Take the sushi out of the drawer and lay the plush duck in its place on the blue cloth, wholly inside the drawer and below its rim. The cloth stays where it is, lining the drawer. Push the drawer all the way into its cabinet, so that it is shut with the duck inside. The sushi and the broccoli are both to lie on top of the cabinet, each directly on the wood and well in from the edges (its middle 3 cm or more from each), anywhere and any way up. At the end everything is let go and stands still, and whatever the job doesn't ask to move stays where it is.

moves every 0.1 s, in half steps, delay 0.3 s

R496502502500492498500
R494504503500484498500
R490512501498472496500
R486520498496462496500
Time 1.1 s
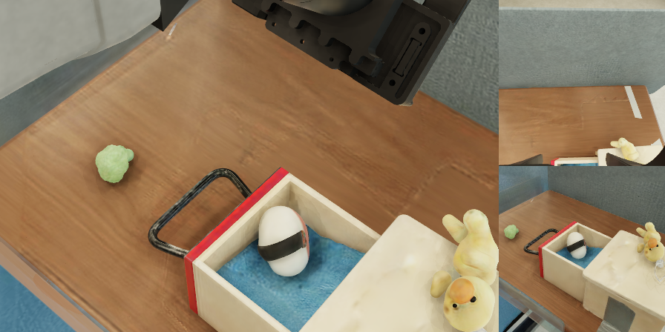C553 R517586343549567555575499434074

R483536490493454495500
R478552484490446497500
R475562479488442497494
R475562479488440497494
R471562477488440497500
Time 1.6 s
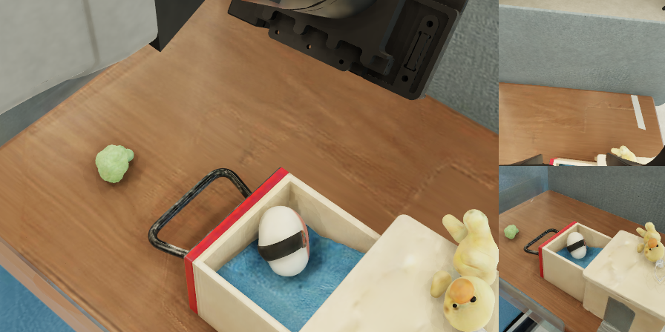C553 R516587343541566563586496448074

R469560477490440499500
R465562474488442499500
R462568470486442502500
R458576466483442506494
R458580464481442508494
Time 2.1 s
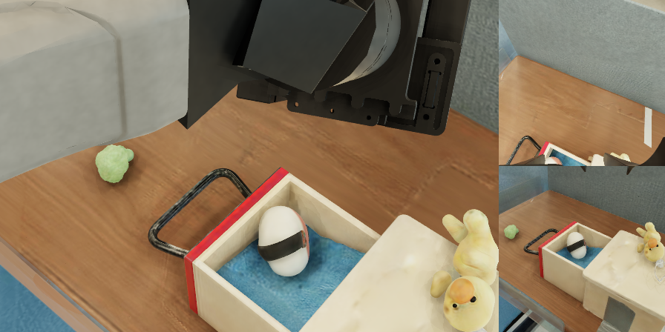C553 R516593339525566571597489477069

R458586462481442510500
R456588463479442512500
R453586461481444512500
R454582463481446512500
R456566469485458512500
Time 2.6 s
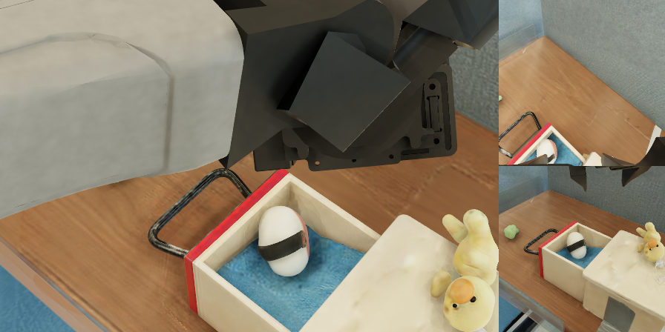C553 R515599335507570571598483508063

R459560472485462514494
R461554472487466513494
R465554472488470515500
R467546475490476515500
R470542479490478515500
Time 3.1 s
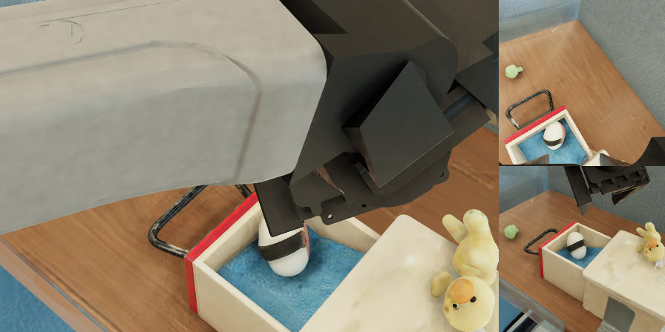C553 R512607332491574566593482532054

R472540479492480515500
R474540479490482515500
R476534481492488515500
R478532484492490517500
R478526486492494517500
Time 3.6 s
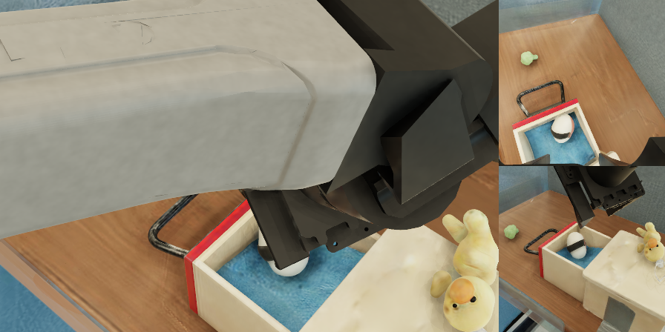C553 R511611329483576562589484543057

R478524486494496517500
R481518488494496515500
R481516488495498513500
R481516490496498515500
R483514492495498513500
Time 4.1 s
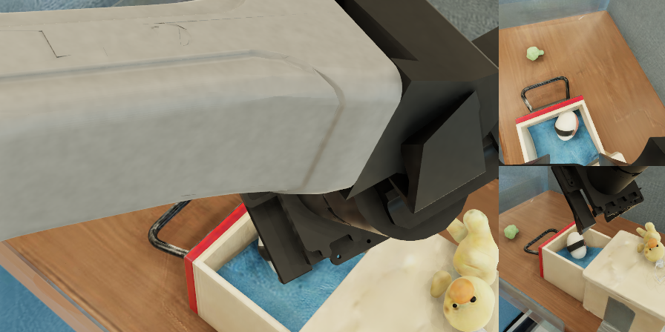C553 R511613329481577561587485546057

R487512493497498508500
R492506497
R496502498
hold
hold
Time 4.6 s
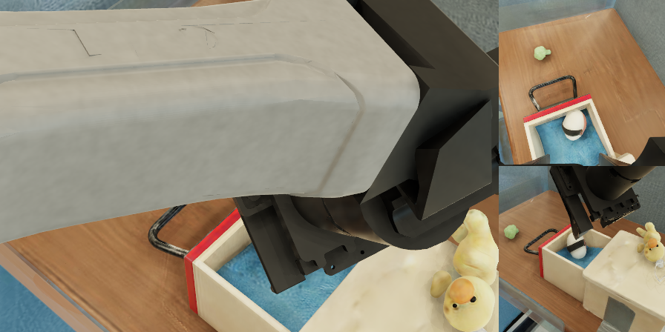C553 R509615327476577559587491548057

R508514515502504496500
R515526530505508491500
R513550545505506491495
R510564557505506491495
R506564552503504494500
R506564540501504494500
R509550527501504494500
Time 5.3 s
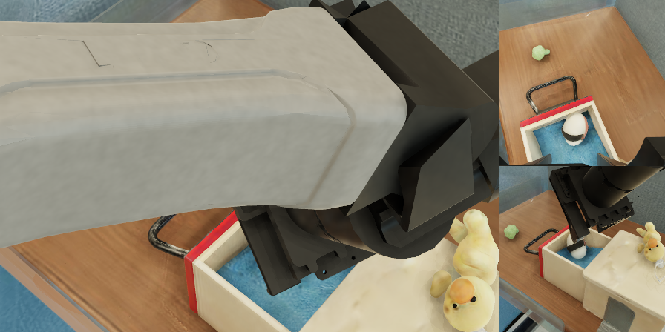C553 R507621331476577559588491547050

R510540519499504494500
R510526515499504494500
R509520511
R507514509
R507512507498504496500
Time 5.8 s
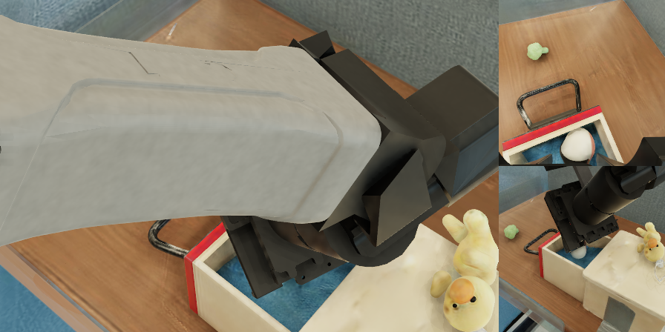C553 R505630334474576559588493548052

R509510507498502496495
R509510507498502496495
R509508507
R509506507
R506506503498502496490
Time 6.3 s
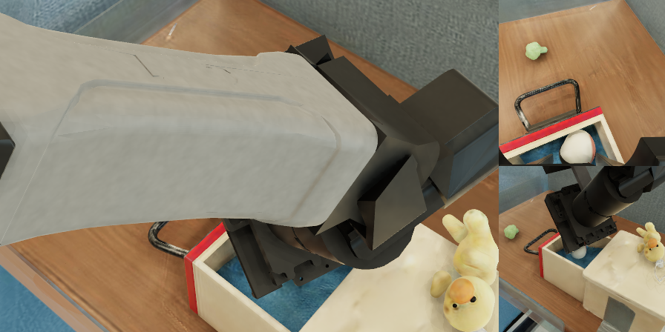C553 R505631334474576559588493548044

R504506500498502498495
R497498490496502502490
R490488483494500505490
R487464473493500507490
R486440463493498507490
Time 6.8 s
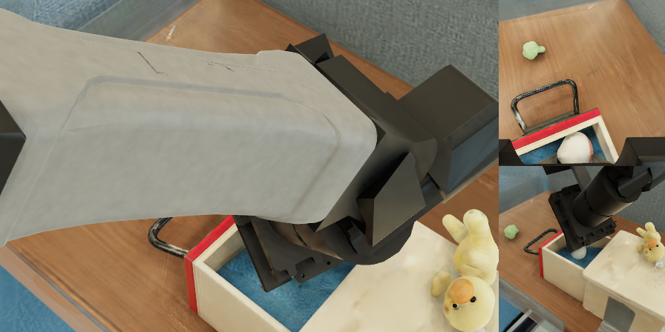C553 R505631335475577559588492547037

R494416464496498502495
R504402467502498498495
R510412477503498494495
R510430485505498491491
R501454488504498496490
